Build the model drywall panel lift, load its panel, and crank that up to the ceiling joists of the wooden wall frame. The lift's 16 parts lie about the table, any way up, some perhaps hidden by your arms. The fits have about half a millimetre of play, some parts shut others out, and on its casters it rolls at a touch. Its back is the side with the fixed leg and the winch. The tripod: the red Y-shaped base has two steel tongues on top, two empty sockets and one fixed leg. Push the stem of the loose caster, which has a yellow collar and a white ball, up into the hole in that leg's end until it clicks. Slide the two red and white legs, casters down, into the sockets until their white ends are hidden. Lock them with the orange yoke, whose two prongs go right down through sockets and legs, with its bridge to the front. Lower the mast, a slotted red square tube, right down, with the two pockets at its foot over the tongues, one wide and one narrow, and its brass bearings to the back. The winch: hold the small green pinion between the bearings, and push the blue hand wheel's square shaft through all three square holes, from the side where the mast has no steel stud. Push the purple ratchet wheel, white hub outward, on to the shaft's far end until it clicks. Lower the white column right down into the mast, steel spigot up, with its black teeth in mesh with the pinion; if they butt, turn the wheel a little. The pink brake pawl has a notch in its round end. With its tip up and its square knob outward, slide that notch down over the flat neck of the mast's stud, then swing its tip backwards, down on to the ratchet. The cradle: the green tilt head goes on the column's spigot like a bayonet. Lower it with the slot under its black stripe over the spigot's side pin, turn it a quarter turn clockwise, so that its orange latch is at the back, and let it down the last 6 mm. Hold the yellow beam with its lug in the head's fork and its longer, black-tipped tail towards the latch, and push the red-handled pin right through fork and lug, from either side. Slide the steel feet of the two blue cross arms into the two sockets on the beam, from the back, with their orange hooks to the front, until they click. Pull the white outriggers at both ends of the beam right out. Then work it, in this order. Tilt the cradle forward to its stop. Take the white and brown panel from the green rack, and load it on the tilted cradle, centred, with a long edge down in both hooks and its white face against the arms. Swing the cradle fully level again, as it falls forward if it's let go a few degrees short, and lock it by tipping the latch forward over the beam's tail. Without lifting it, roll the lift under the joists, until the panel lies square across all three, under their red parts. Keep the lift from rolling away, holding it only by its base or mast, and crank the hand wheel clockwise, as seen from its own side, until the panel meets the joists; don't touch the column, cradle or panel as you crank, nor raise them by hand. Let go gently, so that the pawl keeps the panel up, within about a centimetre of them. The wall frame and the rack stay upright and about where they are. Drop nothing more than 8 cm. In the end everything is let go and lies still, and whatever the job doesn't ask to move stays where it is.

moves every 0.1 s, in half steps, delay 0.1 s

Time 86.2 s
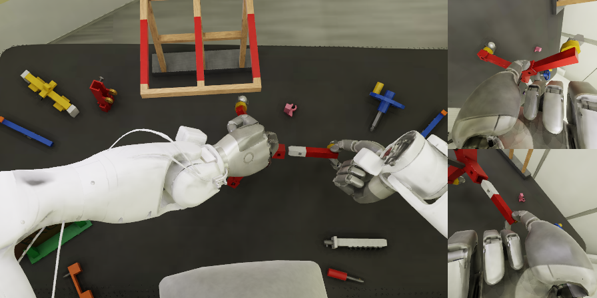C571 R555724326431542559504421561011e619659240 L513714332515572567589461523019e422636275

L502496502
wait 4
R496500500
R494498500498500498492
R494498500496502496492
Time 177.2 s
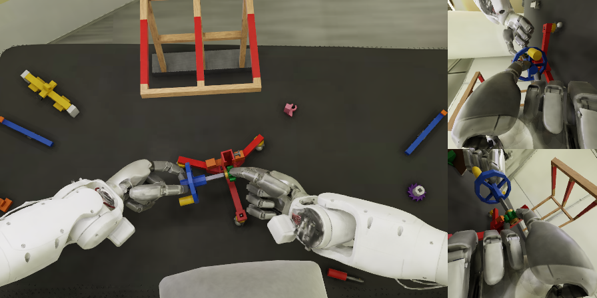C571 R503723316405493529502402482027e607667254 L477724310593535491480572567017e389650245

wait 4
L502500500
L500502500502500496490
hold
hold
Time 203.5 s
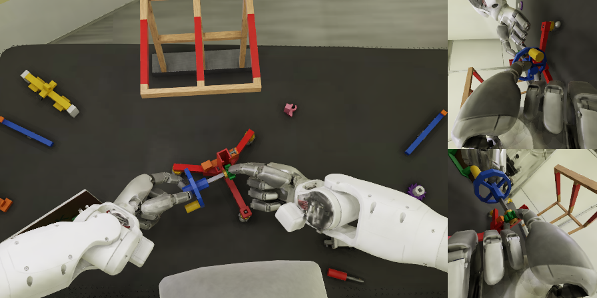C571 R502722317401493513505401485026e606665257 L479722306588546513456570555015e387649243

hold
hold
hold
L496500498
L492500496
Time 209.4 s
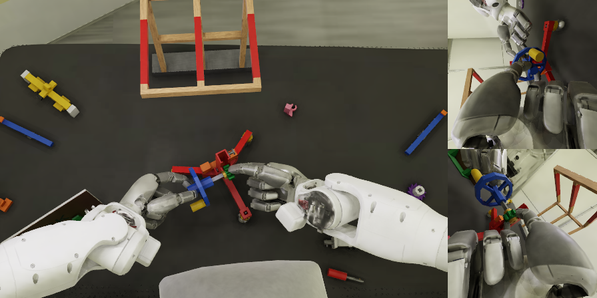C571 R502722317401493513505401486026e606665257 L481722306588545514455571555015e388650245

L504498502
L506498504
L508498504
L500500500
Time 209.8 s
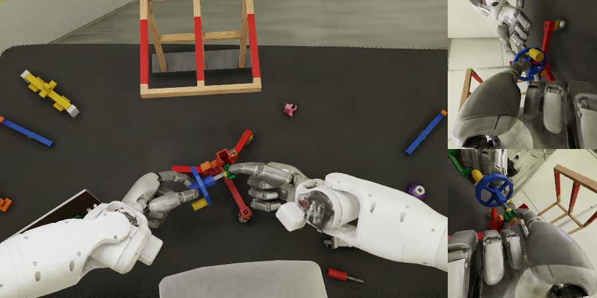C571 R502722317401493513505401485026e605665257 L482722307588545514455571555015e389650246

L500500500
hold
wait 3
R500502500 L504498502
R500502500 L506496504
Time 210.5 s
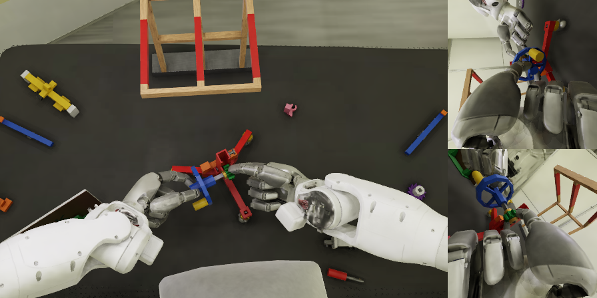C571 R502722317401493513505401486026e605665257 L482722307588545514455571555015e389650246

R500502500 L504496502
L504496502
L508496504
L508496504
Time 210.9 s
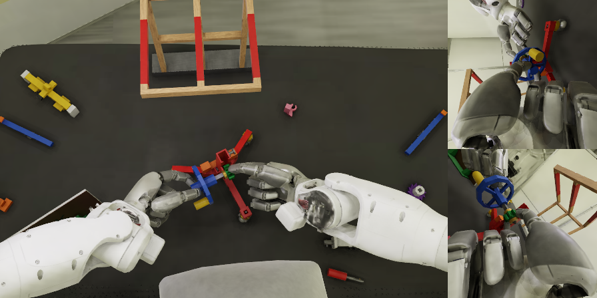C571 R502722317401493513506401485026e605665257 L483722307588545514455571555015e390650247

L508498504
L510498505
L510496505
L506496502
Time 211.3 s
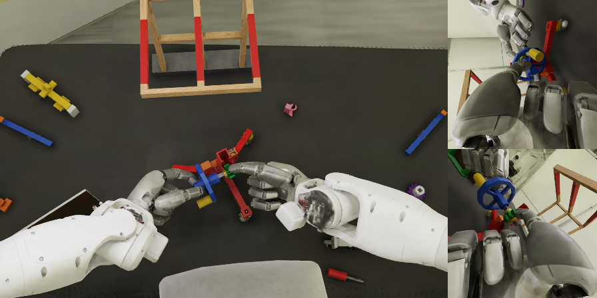C571 R502722317401493513505401485026e605665257 L484722308588545514455571555015e390650249

L506496502
L508496504
L510498505
L506498502
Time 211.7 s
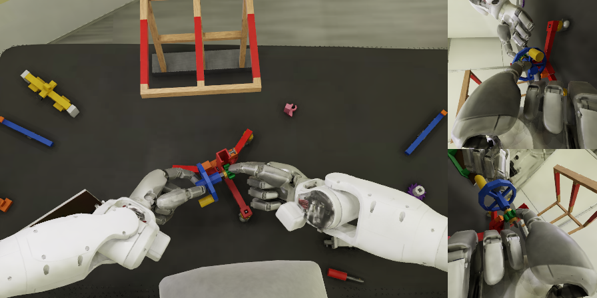C571 R502722317401493513505401485026e605665257 L485722309588545514455571555015e391650249

L506496502
L508496504
L510496505
L506496502
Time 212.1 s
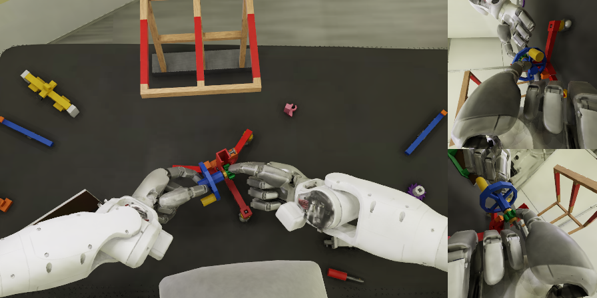C571 R502722317401493513506401485026e605665257 L487722309588545514455571555015e392651250

L504498502
L502498502
L502496502
L502496500
hold
L502496502
L502496502
hold
L500498500
L498498498
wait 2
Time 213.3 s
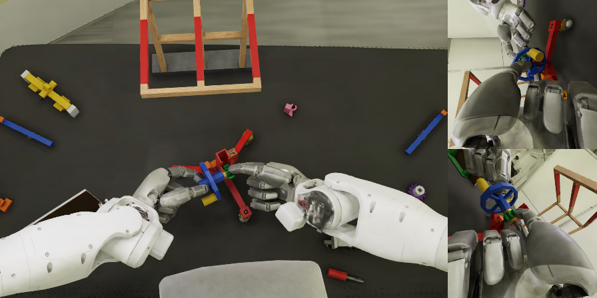C571 R502722317401492513506401485026e605665257 L487722309588545514455571555015e392651251

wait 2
R502502500500500500516
R502502500500500500516
R502500502500502500507
hold
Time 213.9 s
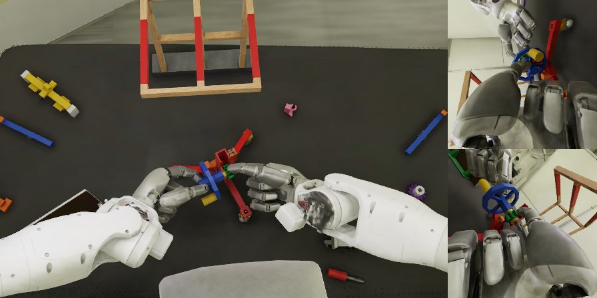C571 R502722316401492512506401486038e605665257 L487722309588545514455570555015e392651250

hold
hold
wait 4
R528504498502500496500
R557506493502500494500
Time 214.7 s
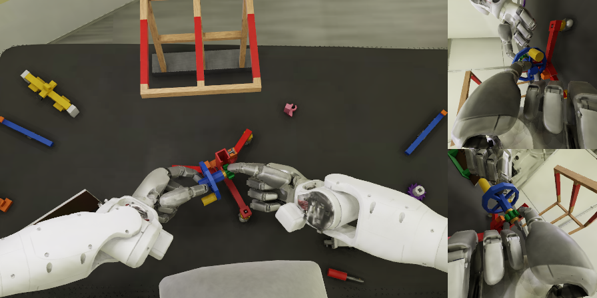C571 R503722316401493513505401485038e606664256 L487722309588545514455570555015e392651250

R577510491505500484500
R587512491509498477500
R597514492514500467500
R601516490516500461500
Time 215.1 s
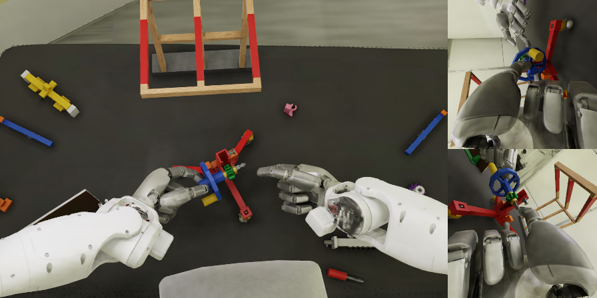C571 R518724315401503512495402481038e613660250 L487722309588545514455571555015e392651250

R603514490517500459500
R605516490517502457500
R605516492519502457500
R605516490519500459500
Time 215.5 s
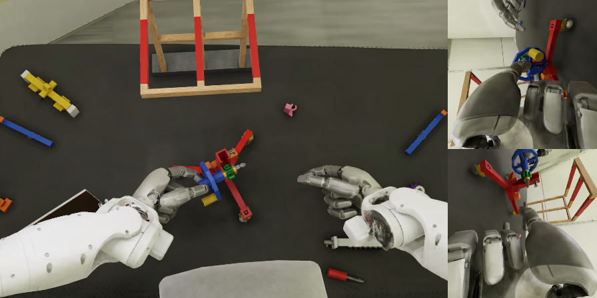C571 R540728313407532515464412468038e621652239 L487722309588545514455571555015e392651250

R605516490517500459500
R603516490517502457500
R605516490517502457496
R603518490517500459500
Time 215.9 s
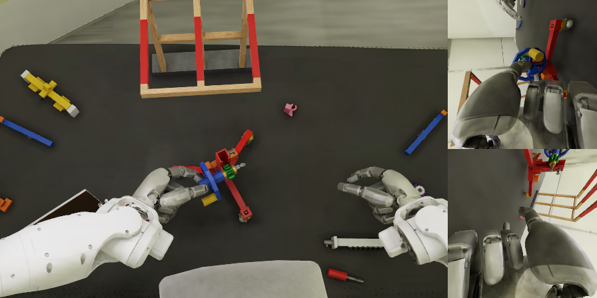C571 R566732311424561523436437456038e626649227 L487722309588545514455570555015e392651250

R605518490519500457500
R605516490517502457500
R603516490517502459500
R603518490517502459500
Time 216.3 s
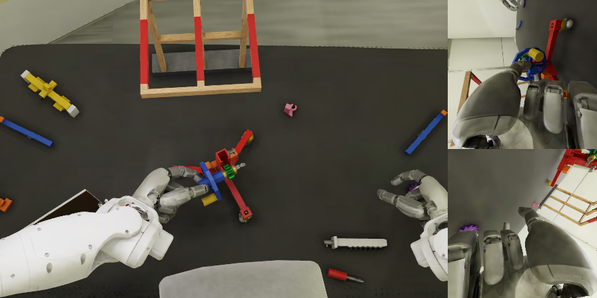C571 R589735309447578533420468449037e628648218 L487722309588545514455570555015e392651250

R603520488517502457500
R603520488517500457500
R557512491509500477500
R510504497
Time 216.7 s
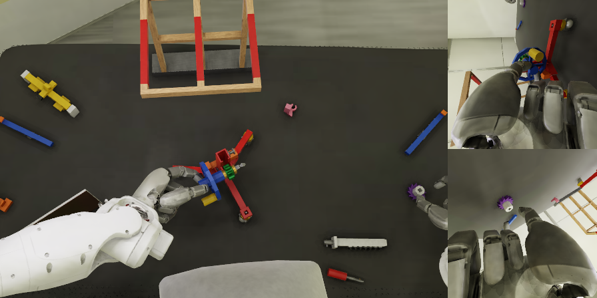C571 R610738307472585544415499448037e629648213 L487722309588545514455570555015e392651250

hold
hold
R498508502
R496514506
R494516506
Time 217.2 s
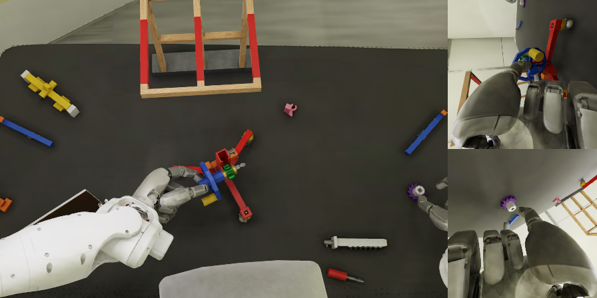C571 R610740308473585545415501448037e629649214 L487722309588545514455570555015e392651250

R494514506498502500500
R496514506
R496512504
R496510504
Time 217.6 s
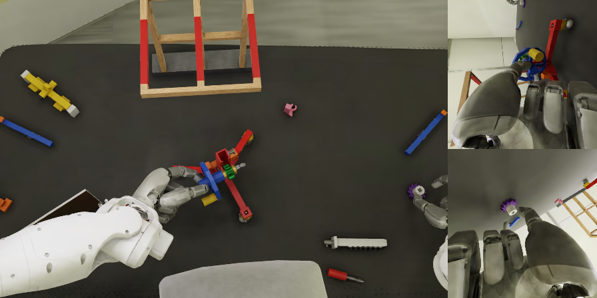C571 R609742309474586545414500449037e628649219 L487722309588545514455570555015e392651250

R496510504
R496510504
R498508502
R498506502
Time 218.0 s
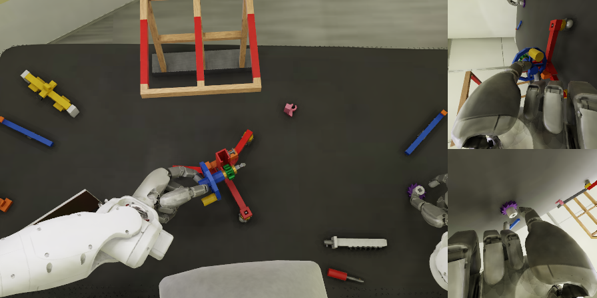C571 R608744310474586545414500449037e628650221 L487722309588545514455570555015e392651250

R498506502
R496508504
R496508504
R498504500
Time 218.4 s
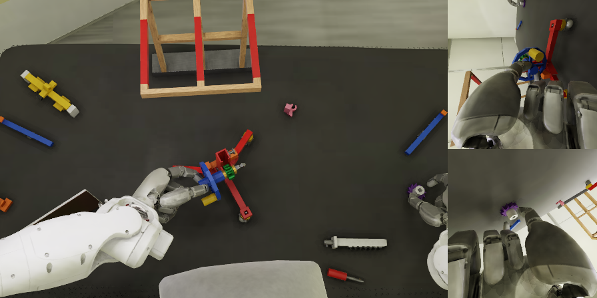C571 R608746311474586544414500449037e627650223 L487722309588545514455570555015e392651250

R498504500
R498506502
R498508504
R498508504
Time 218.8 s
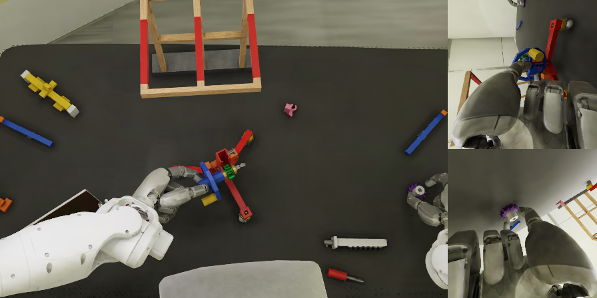C571 R608747311474586544414500449037e627651224 L487722309588545514455570555015e392651250

R498506502
R498506502
R498504502500502502482
R498500500500502502482
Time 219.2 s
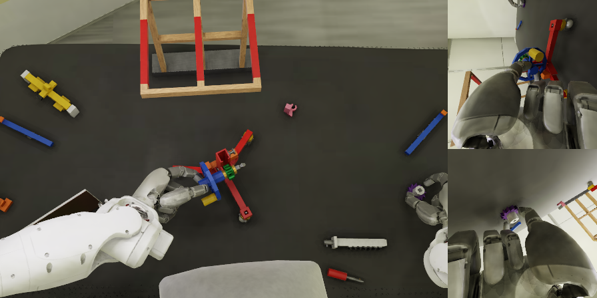C571 R607748312474586545414500449031e626651226 L487722309588545514455570555015e392651250

R500500500500500500495
hold
hold
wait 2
R498500500500500500482
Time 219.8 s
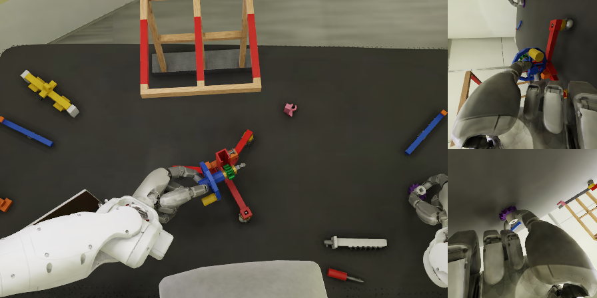C571 R607748312474585545414500449018e626651226 L487722309588545514455570555015e392651250

R500500500500500500482
R500500500500500500486
R500500500500500500486
R500500500500500500486
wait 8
R492478500498500504490
R484456501496500506490
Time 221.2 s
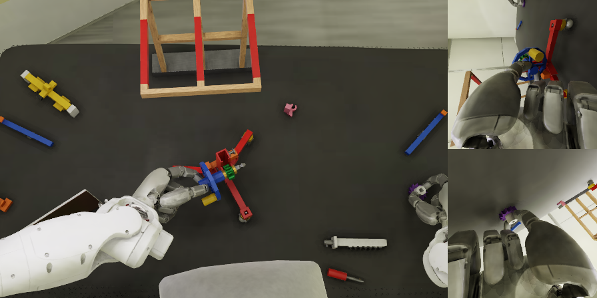C571 R607747312473585544414499449017e627651225 L487722309588545514455570555015e392651250

R466456506491502513490
R447462509487502523490
R427470512484500533490
R411478513480502539490
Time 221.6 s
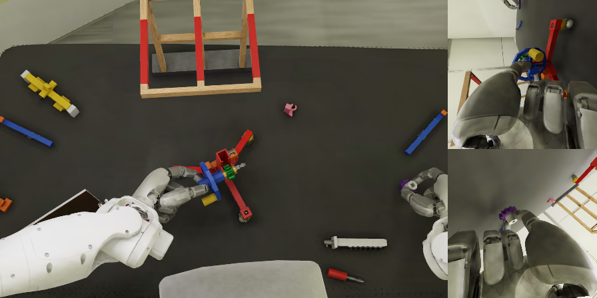C571 R597739313461584537415482451017e627648222 L487722309588545514455570555015e392651250

R405478512480502539490
R403478512480500539490
R403480512478500539490
R405480512478500539490
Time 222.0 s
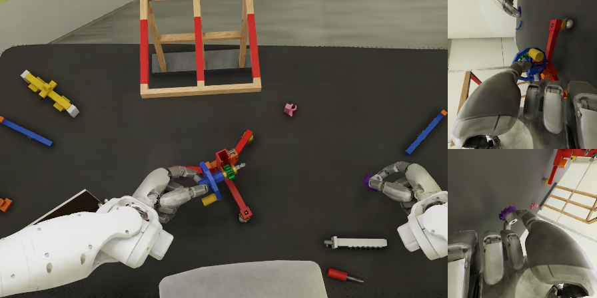C571 R579735315440575526423454456017e626648227 L487722309588545514455570555015e392651250

R405480512479502541490
R403480512479502541490
R403482512478500539490
R403480512478500539490e473502554
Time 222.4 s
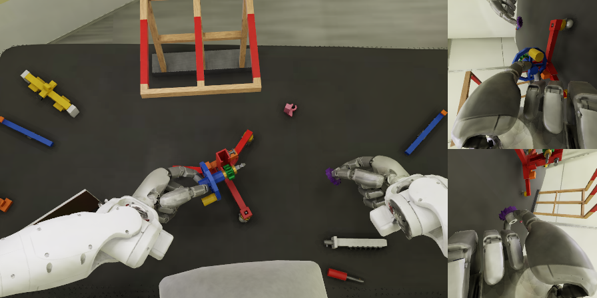C571 R555730318417554515444423469017e622649238 L487722309588545514455570555015e392651250

R403480512480500539490e471504552
R403478512480500539490
R403482510477502541490
R403482510477502541490
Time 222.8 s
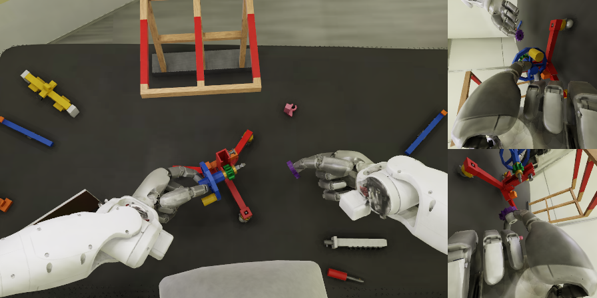C571 R534725321405528509471406484017e616652248 L487722309588545514455570555015e392651250

R401482510479500541490
R403480510480500539490
R446490505487500521490
R486500499
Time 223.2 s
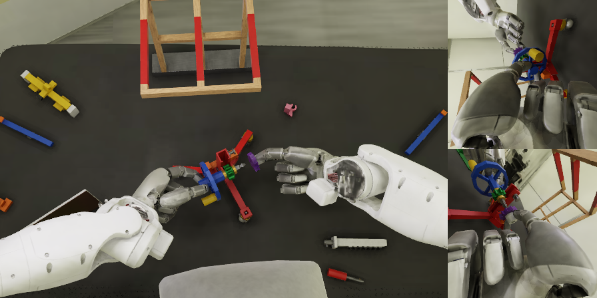C571 R515721323400502507498400499017e608658256 L487722309588545514455570555015e392651250

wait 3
R498500500
R494502498
R494502498
R494500498
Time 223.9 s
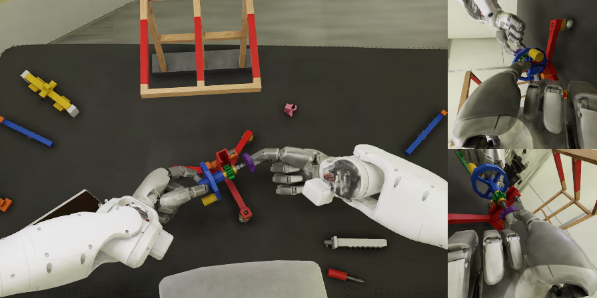C571 R514722323400501507499400500017e607659257 L487722309588545514455570555015e392651250

R492500498
R494500500
R494500498
R494500498e496488508
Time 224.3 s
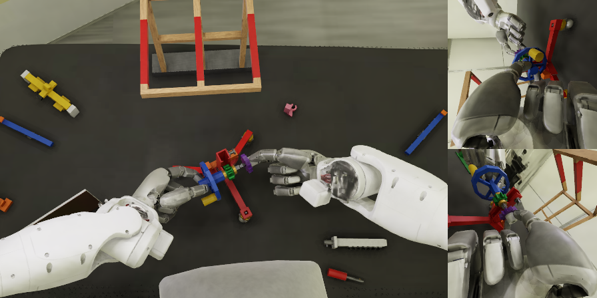C571 R512722322400501507499400500017e607659257 L487722309588545514455570555015e392651250

R496500498e496486508
R494498500
R492500498
R494500498
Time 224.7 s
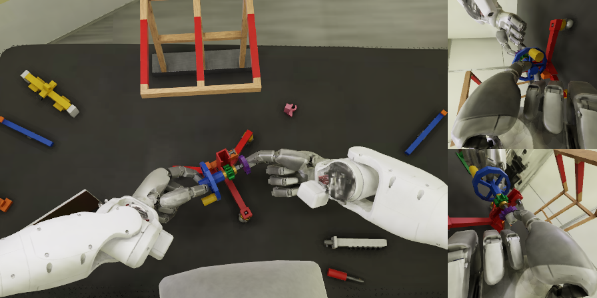C571 R511722322400501507499400500017e606658259 L487722309588545514455570555015e392651250

R496500498
R494500498
R494500498
hold
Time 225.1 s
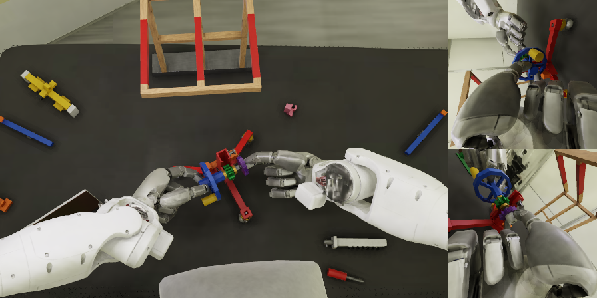C571 R510722321400501507499400500017e606658259 L487722309588545514455570555015e392651250

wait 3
R498500500
R494500498
R492500498
R494498498
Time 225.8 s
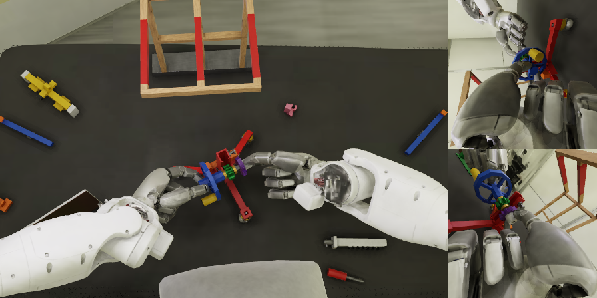C571 R509722321400501507499400500016e606658259 L487722309588545514455570555015e392651250

R494498496
R492500496
R492500498
R494500498
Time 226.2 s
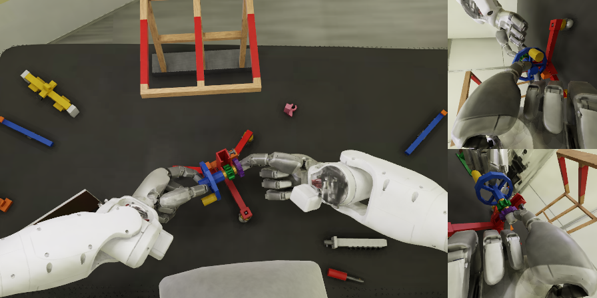C571 R508722320400501507499400500016e605658259 L487722309588545514455570555015e392651250

R494500498
R494500498
R496500498
hold
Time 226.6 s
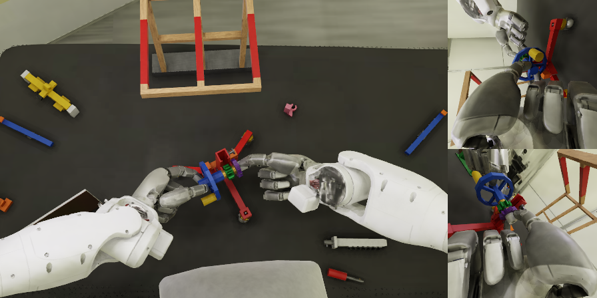C571 R507722320400501508499400500016e605658259 L486722309588545514455570555015e392651250

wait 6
R498498498500502500519
R498498498500502500519
R498498498500498500513
hold
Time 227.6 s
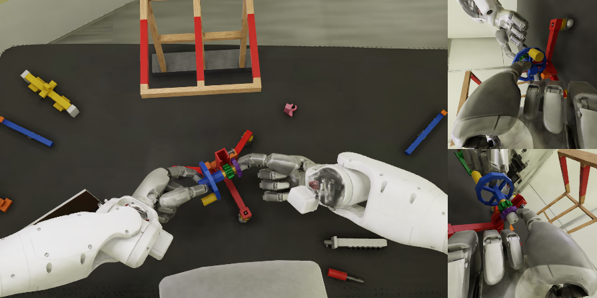C571 R507722320400501509499400500029e605658259 L487722309588545514455570555015e392651250

hold
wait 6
R506500498
R512500499
R516500499
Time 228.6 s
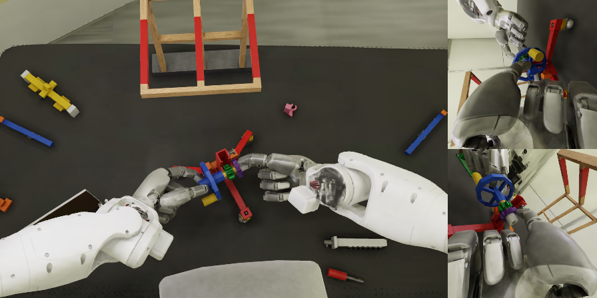C571 R507722319400501508499400500029e605658259 L487722309588545514455571555015e392651250

R516502501
R514502501
R512500501
R508500502
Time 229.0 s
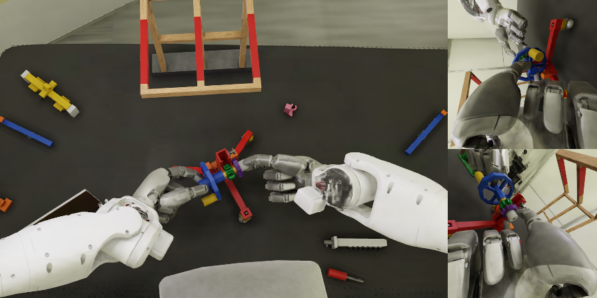C571 R510722319400501507499400500029e607657258 L487722309588545514455571555015e392651250

R508500502
R510500501
R510500501
R510500501
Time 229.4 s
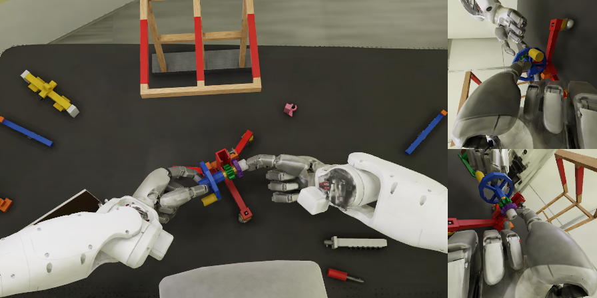C571 R512722319400501507499400500029e608657257 L487722309588545514455570555015e392651250

R510500503
R508502502
R508502500
R510500501
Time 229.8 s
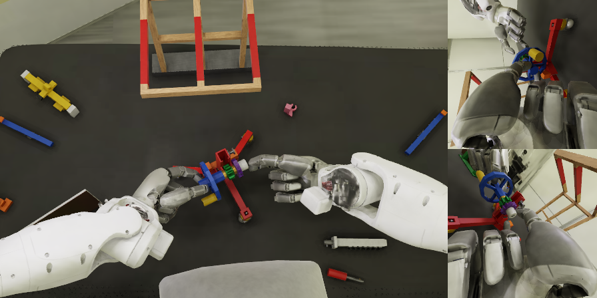C571 R513722319400501507499400500029e608657257 L487722309588545514455570555015e392651250

R510500501e502488500
R510500501e500488502
R508500502
R508500502
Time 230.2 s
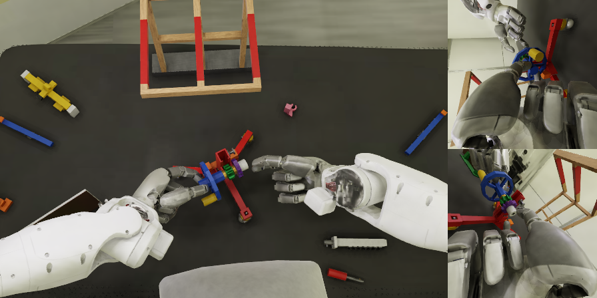C571 R515722319400501507499400500029e609655256 L487722309588545514455570555015e392651250

R506500502
R504500502
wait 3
L500500500500500500521
L500500500500500500521
